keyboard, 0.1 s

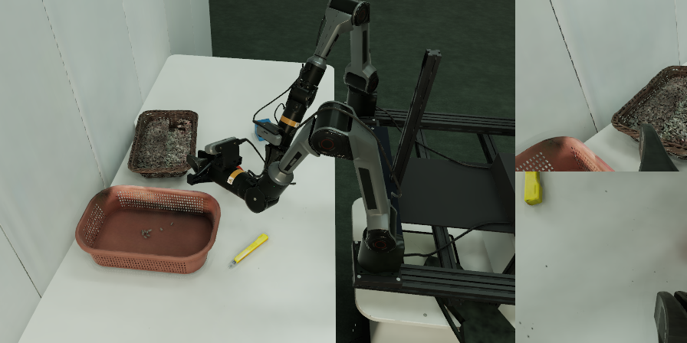R 40 883 957, -39 82 -41, -64 8 76, 4. L -146 752 849, -73 9 68, 68 23 70, 30. Camera 968, 1 69 73, 100 -1 0

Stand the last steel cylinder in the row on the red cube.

R> a6 r1 w3 k1 q1 j2 x2 L> d11 f4 w7 l1
